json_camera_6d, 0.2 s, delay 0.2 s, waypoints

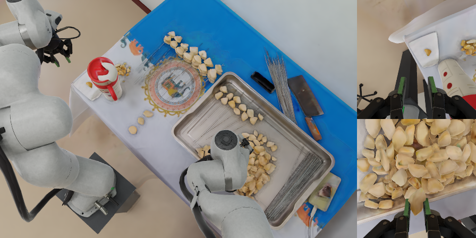R 168 190 1266, 8 37 92, 57 75 -35, 25. L -460 -230 1271, 7 41 91, 92 -38 10, 41. Camera 1363, 0 -26 -97
{"right": {"position": [0.168, 0.190, 1.266], "rotation": [0.820, -0.551, 0.155, 0.567, 0.746, -0.349], "gripper": 0.025}, "left": {"position": [-0.460, -0.230, 1.271], "rotation": [-0.385, -0.828, 0.408, 0.921, -0.377, 0.103], "gripper": 0.041}}

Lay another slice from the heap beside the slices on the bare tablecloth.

{"right": {"position": [0.135, 0.162, 1.267], "rotation": [0.820, -0.551, 0.154, 0.568, 0.749, -0.342], "gripper": 0.024}, "left": {"position": [-0.460, -0.229, 1.270], "rotation": [-0.385, -0.826, 0.413, 0.921, -0.376, 0.106], "gripper": 0.041}}
